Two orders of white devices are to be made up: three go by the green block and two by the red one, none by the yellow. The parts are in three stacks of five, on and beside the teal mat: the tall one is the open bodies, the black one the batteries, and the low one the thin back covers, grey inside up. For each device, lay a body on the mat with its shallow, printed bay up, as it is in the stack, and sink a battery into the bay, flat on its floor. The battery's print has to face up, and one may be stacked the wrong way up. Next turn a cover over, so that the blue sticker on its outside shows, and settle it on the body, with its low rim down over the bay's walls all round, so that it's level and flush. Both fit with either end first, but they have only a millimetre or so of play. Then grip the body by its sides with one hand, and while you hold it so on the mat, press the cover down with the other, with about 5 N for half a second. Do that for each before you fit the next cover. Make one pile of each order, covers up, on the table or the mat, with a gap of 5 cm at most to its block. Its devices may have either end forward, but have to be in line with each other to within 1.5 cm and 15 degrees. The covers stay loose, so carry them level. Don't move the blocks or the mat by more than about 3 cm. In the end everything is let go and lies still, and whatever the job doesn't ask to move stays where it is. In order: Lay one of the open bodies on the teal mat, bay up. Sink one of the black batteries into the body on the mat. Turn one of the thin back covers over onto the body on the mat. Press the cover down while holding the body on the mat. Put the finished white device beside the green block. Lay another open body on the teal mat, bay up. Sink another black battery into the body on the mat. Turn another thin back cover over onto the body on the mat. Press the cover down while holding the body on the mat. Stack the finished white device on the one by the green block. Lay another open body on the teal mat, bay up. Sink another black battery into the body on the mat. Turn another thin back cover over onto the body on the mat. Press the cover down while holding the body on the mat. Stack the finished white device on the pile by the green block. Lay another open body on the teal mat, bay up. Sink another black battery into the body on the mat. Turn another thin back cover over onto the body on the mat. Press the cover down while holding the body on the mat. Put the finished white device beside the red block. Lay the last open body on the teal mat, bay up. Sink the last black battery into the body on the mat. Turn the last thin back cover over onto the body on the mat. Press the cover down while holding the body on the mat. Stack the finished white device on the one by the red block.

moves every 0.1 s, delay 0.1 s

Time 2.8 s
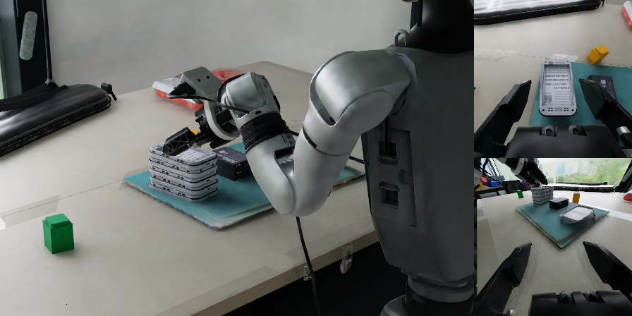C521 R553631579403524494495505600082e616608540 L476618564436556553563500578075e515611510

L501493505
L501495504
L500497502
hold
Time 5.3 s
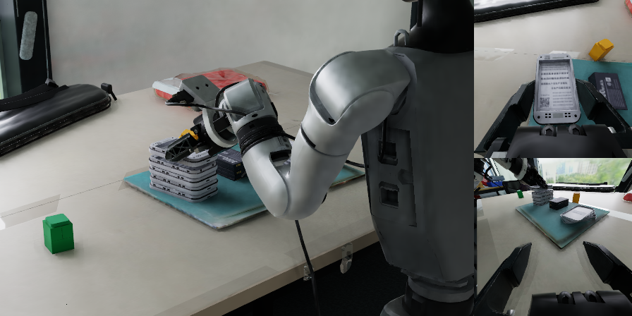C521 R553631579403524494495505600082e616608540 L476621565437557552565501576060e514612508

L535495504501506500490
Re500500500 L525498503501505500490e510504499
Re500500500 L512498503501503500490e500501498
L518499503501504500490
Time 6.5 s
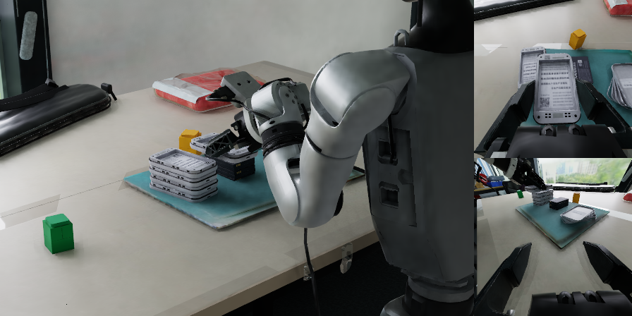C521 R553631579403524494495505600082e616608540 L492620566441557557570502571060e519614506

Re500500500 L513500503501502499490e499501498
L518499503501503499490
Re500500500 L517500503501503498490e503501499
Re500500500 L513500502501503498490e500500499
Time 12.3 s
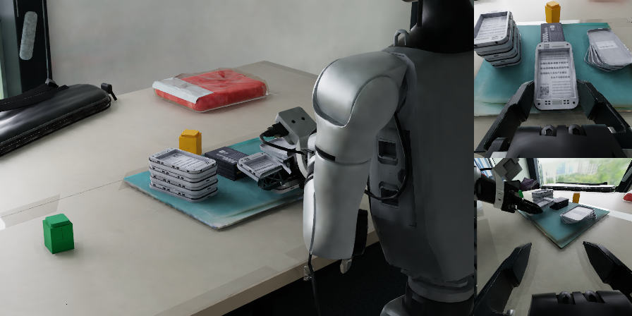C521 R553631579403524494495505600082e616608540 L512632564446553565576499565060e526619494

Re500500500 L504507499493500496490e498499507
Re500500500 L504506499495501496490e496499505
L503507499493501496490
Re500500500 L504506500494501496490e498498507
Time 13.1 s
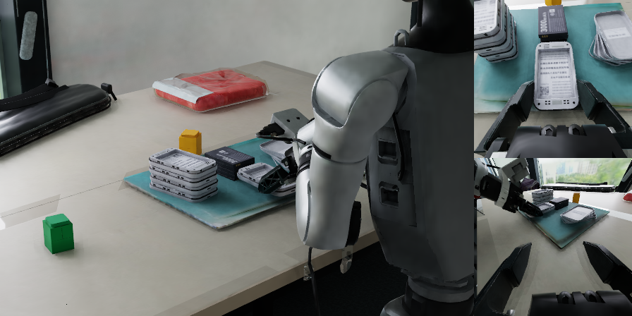C521 R553631579403524494495505600082e616608540 L513635564449564557576502565060e524618498

L502506499
L502504500
L503503500499501499516
L503503499499500499516
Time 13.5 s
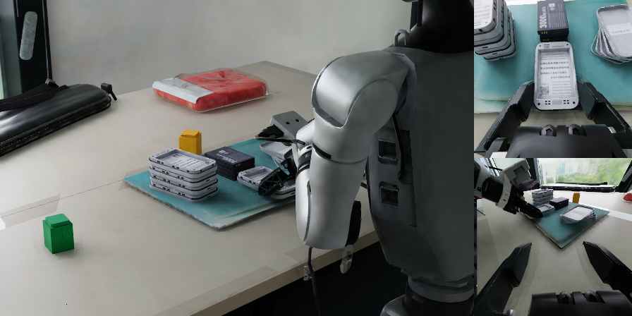C521 R553631579403524494495505600082e616608540 L513636564450565557576502565061e524618498

L502503499499500499511
L503503500
L503503500
L502502500
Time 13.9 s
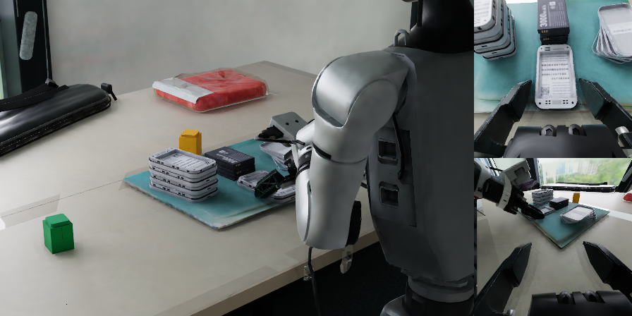C521 R553631579403524494495505600082e616608540 L513637564450566556576502565074e524618498

hold
R493497501500503499500 L502496500503501501500
R485493501499506497500 L501491500505500502500
R473493500498510495482 L499482500508500505500
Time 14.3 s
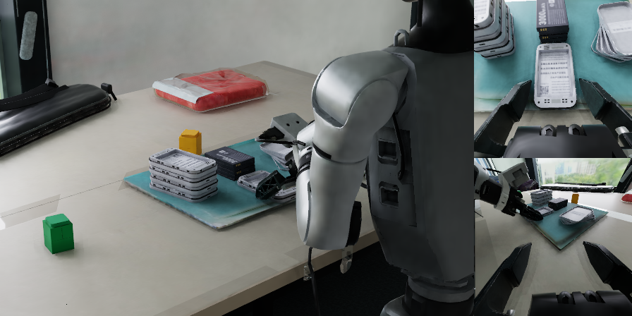C521 R552630579403524496497504600082e616608540 L513636564450565557576501565074e524618498

R464494500497513493482 L497476501510499508500
R471497500498511494490 L497480500508499507500
R470497500498511494500 L491482495505499505500e503501496
R466498501497513493500 L485483490503499504500e502501495
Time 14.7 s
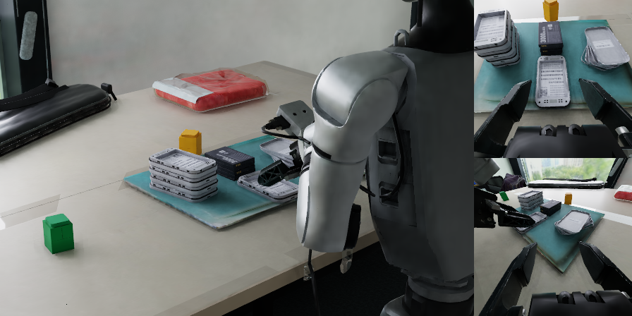C521 R542627580405530509512506599064e614609540 L514630564447557563577499564074e524618497

R466497499497512493500 L482483489503499504500
R468500498497512492500 L475489484502499503500
R468501499497513492500 L470495478
R466499498498513492500 L468497476
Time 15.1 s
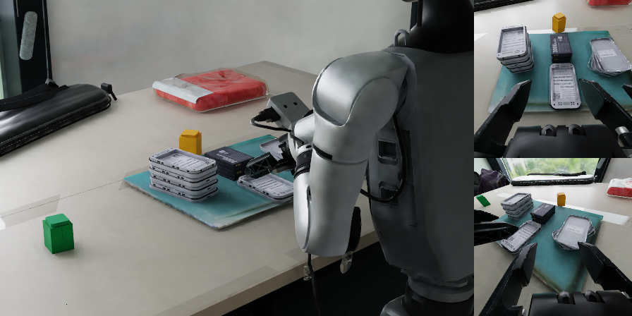C521 R529625581410537523528508596064e605614543 L507626560445553564576501565074e523618493

R467501498498513492500 L468497476e487498478
R467501498498513491500 L467498475500500499500e486496476
R468501499498513491500 L466498474
R466501499498514490500 L466499475
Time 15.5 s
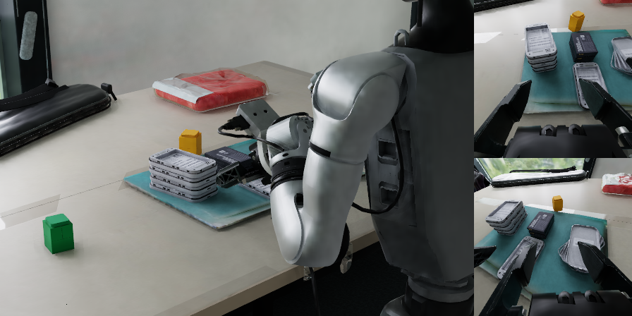C521 R516623581418544537544508589064e587618545 L497626551446554564576500565074e518617485

R465501500498514490500 L468501476
R477502499499509492500e463493497 L478500485e490491479
R491504499500503494500e487496502 L488497494e495496491
R488500498500503496500 L487498493
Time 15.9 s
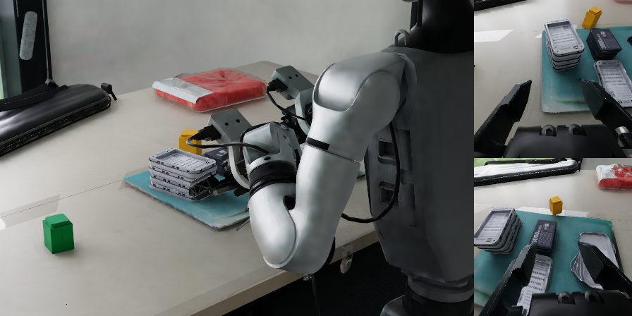C521 R507624582429552547558506581064e570617544 L488627544447555565577499564074e513614476

R486496496e486495501 L488500492e496496492
R489497496e492497502 L489500493e497497494
R495497496e500499505 L493498497e499499499
R493495495502498501500e500499505 L493499496e498499499
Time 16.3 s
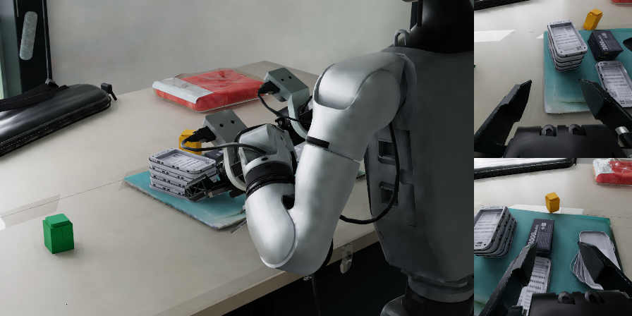C521 R506625583434556550562504578064e568616544 L487627543447554565577498564074e513613474

R492493494502497502500e500499505 L494499496e498499499
R493493495501497502500e500498506 L494499497e499499499
R486494497500502500500 L491500495
R488497498500503499500e489495502 L493501495e498497496
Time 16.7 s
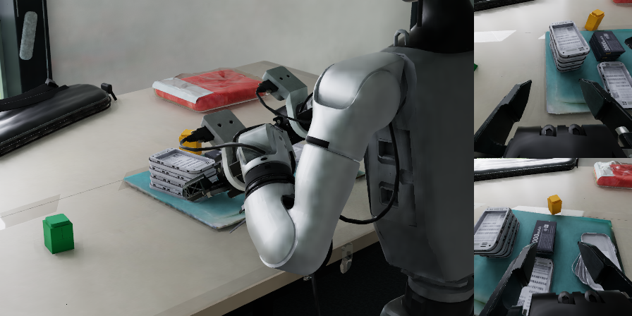C521 R504623582433554550561503579064e568615546 L486627543447554565577498564074e512613474

R494501500e495497503 L496500497e498498497
Re503499506 L498499499e499499500
R493499501500503498500 L495500497
R491498499e491495502 L496500497e498498497
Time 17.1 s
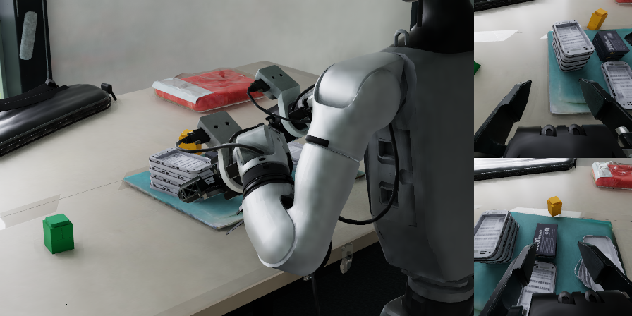C521 R502623583435555552564502577064e566614547 L485627542446554565576499565074e512612472

R495500500e496497504 L496500497e499498498
R494500501500503499500 L495500497
R494499500e494496503 L495500497e498498497
R491498500499503499500 L493500496
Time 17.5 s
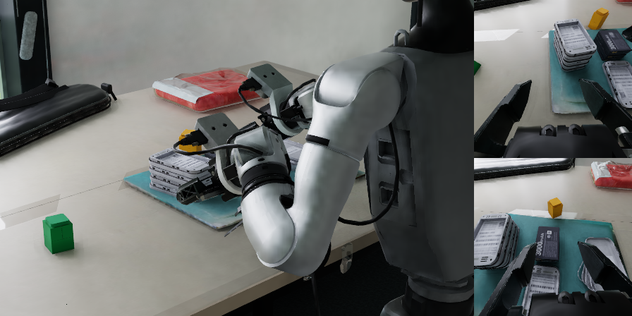C521 R500623583437556554566501575064e564613548 L484627541447554565577498564074e512612471

R495499500e494496503 L495500497e498498497
R493499501499503498500 L495500496
R496500501e496497503 L496500498e499499498
R496500501500503499500 L495500498
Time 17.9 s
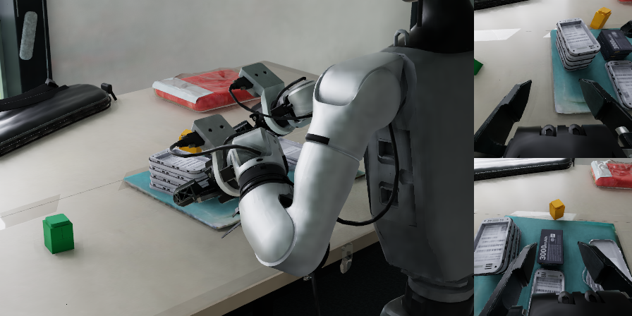C521 R497623582440558555568501573064e561611548 L483628540447554565576498564074e511611470

R496501501 L496499498
R497500501e498497503 L497499498e499499499
R495500500500502499500 L498499499
R494501500500503499500
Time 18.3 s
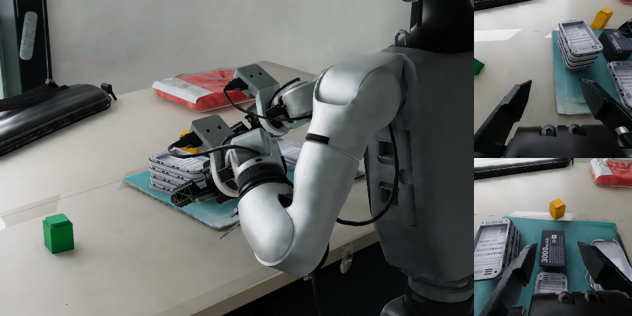C521 R496623583441558556570501572064e560610548 L482628540446554565576499565074e511611470

R495501501e496496502 Le498499499
R496501502500503499500
R495500501
R496501500
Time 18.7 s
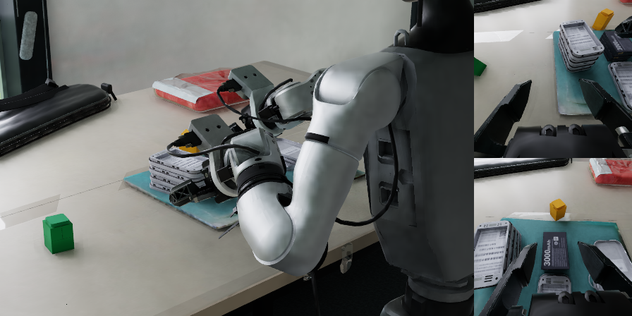C521 R494624583444559557571500570064e558609549 L482627540446554564576499565074e511611470

hold
R499498500
R499497500
R499497500
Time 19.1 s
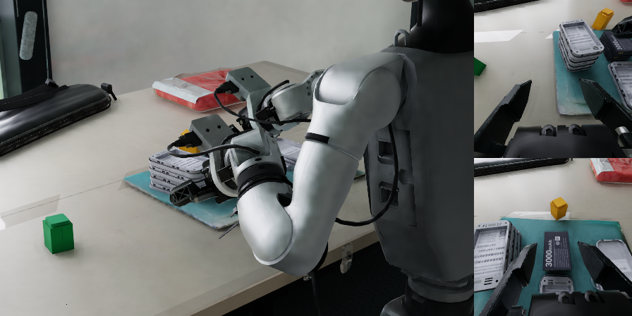C521 R494625583444560557572500569064e558609548 L482627540446554564576499565074e511611470

R500498501
hold
hold
hold
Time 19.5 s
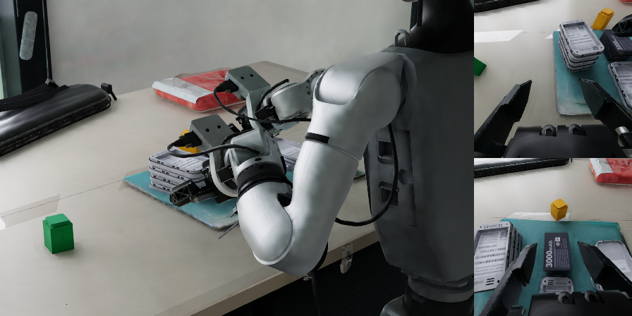C521 R493624583444560558572500569064e558609549 L482627540446554564576499565074e511611470

hold
R500505500501501500500
R500505500e503502500 Le500500500
R501511499
R502515499
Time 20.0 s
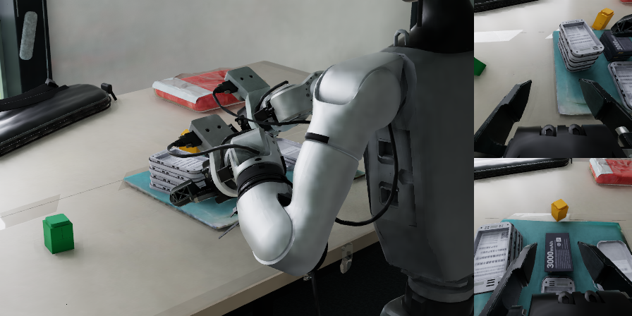C521 R493625583444559559572500569064e558609549 L482627540446554564576499565074e511611470

R502518499
R502512501
R502507501
R502504501
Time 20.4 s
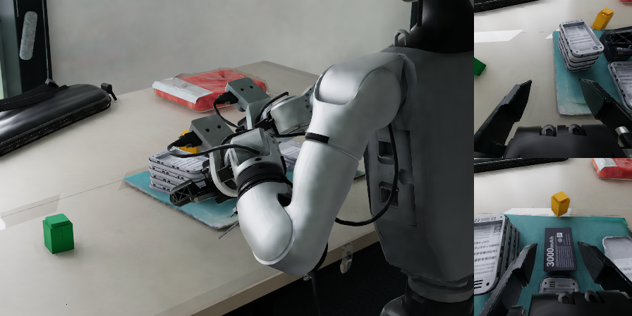C521 R493629582444559558572500569064e559610548 L482627540446554564576499565074e511611470

R502504501
R502504501
R502504501
R502503501
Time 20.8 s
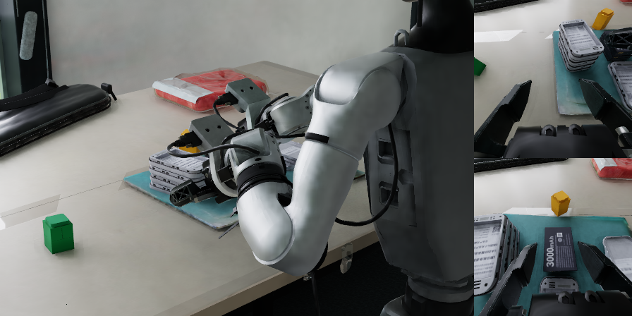C521 R493629582444559558572500569064e559610548 L482627540446554564576499565074e511611470

hold
R501500500500501500474
R500500500500500500474
R500500500500500500486
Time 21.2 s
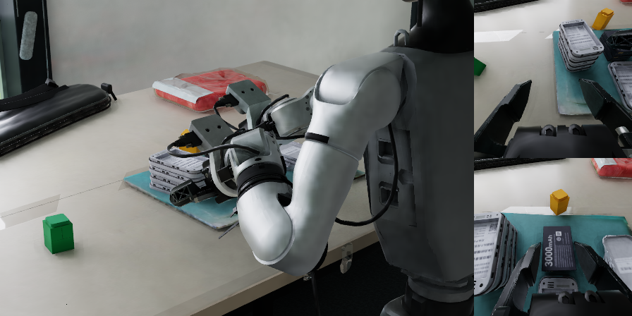C521 R494630582445559559573500569052e560610548 L482627540446554564576499565074e511611470

R499500499500500500491
R500500500500500500491
R500500499500500500491
R499496499
R500493500
R499493499e499498503 Le500500500
R504487494
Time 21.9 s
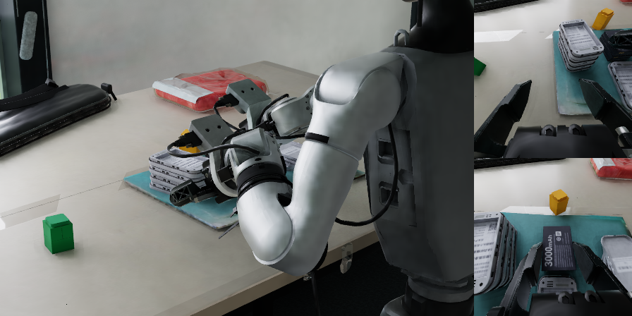C521 R494629582446559559573498569047e560610548 L482627540446554564576499565074e511611470

R504490494e502501501 Le500500500
R503493495e502500503 Le500500500
R506491492
R505491493e502501501 Le500500500
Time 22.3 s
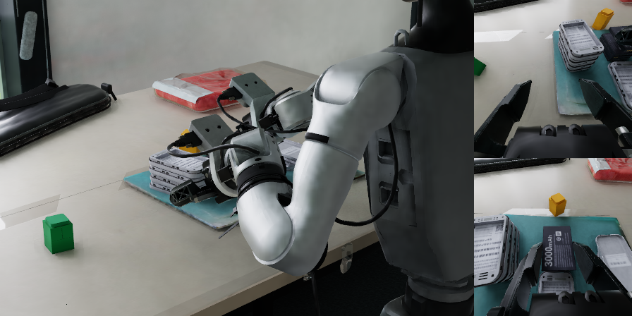C521 R496626581446559560573499568047e560611549 L482627540446554564576499565074e511611470

R503493495e501500503 Le500500500
R512499488500501499490
R510499489e508505497 Le500500500
R517498482
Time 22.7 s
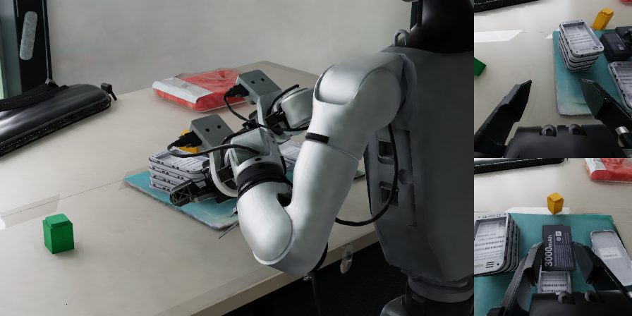C521 R499625579447559560574498567047e562612548 L482627540446554564576499565074e511611470

R519498481501500500490
R514498485e510508492 Le500500500
R510500484
R506501489e506504496 Le500500500
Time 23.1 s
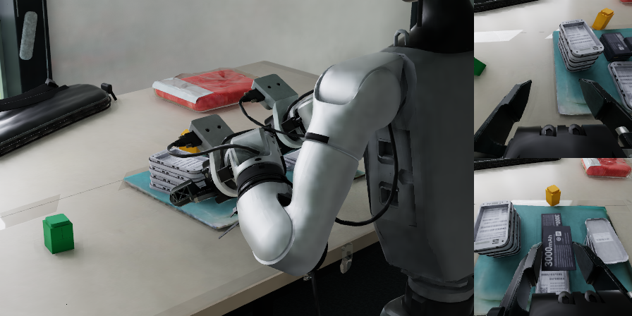C521 R504625573447559561575498566047e566615545 L482627540446554564576499565074e511611470

R509504487500501500490
R505501492e505503497 Le500500500
R507504490
R504501493e505502498 Le500500500
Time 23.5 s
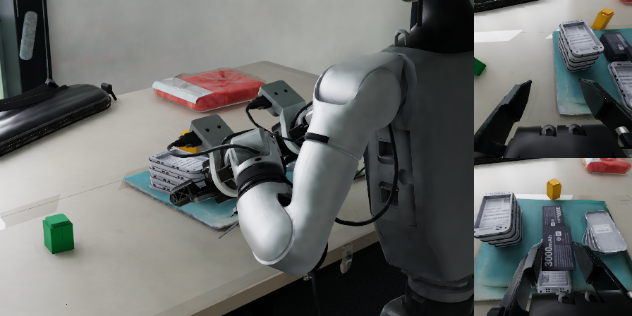C521 R507626570448559562575497566047e568616543 L482627540446554564576499565074e511611470

R506503491
R504502495e504501500 Le500500500
R505503493
R504502495500501500490
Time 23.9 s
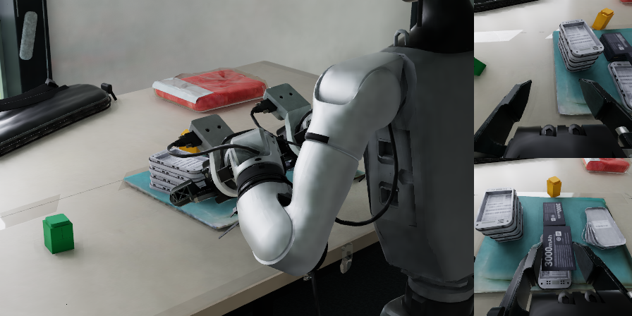C521 R509627567448559562575497566047e570617542 L482627540446554564576499565074e511611470

R503504494
R502506496
R502505497e504501502 Le500500500
R502506497
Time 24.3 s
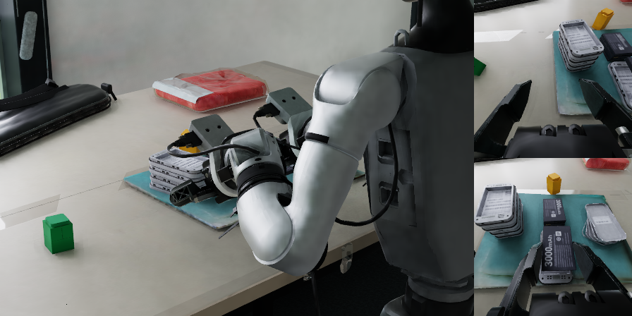C521 R510628566448559562576497565047e571617542 L482627540446554564576499565074e511611470

R502507496
R502508495
R503508497
R502505499
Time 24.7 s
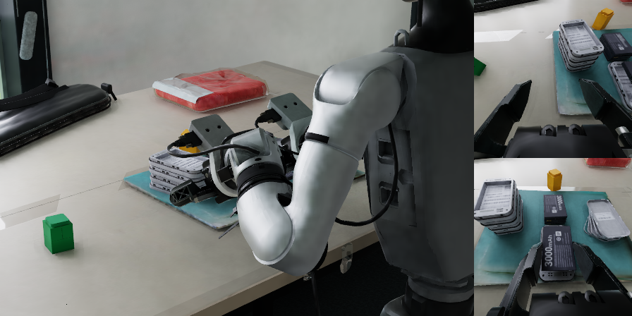C521 R510629565448559562575497566047e573618542 L482627540446554564576499565074e511611470

R501503500
R501502500
R502502500
R502502500
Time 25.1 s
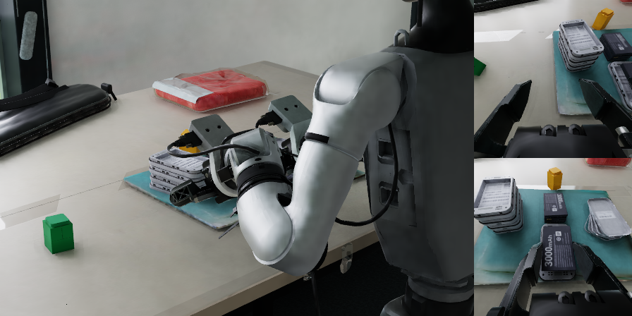C521 R510630564448559562575497566047e573618542 L482627540446554564576499565074e511611470

hold
hold
hold
R499503501501501499490
R498506501
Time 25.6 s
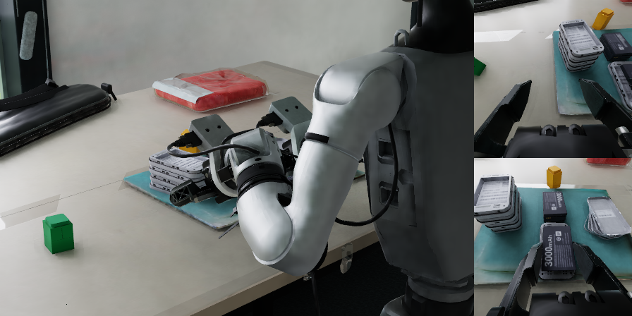C521 R511631564449559562576497565047e574618542 L482627540446554564576499565074e511611470

R497508502502501499490
R497505501
R499502501
R499501500
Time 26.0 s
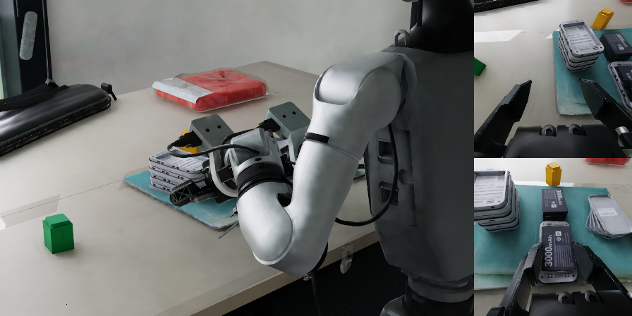C521 R510633565450559564576495564047e574618542 L482627540446554564576499565074e511611470

hold
Re499500501 Le500500500
R499500499
R498500499
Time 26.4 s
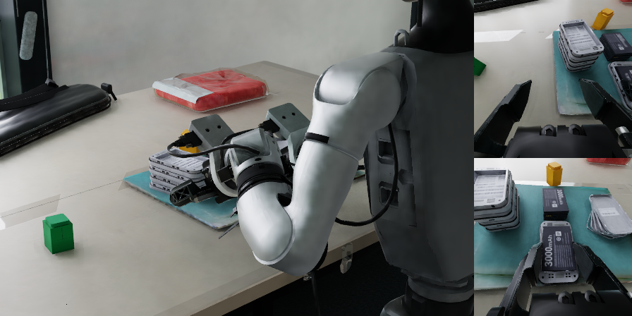C521 R510633565450558564576495565047e574618542 L482627540446554564576499565074e511611470

R498500499
R498500498499500501490
R499501498498500502490
R499502499497500502490
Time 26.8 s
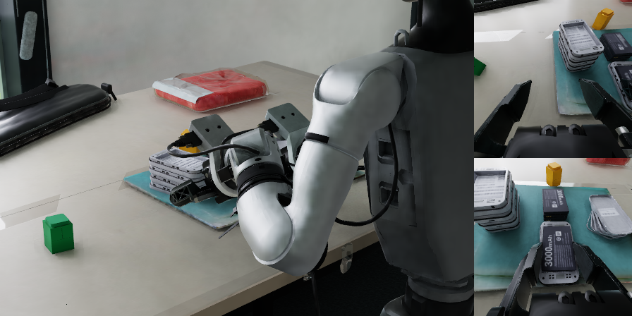C521 R510633565450558564577496564047e574618542 L482627540446554564576499565074e511611470

R500502500497499503490
R501502499
Re502501495
hold
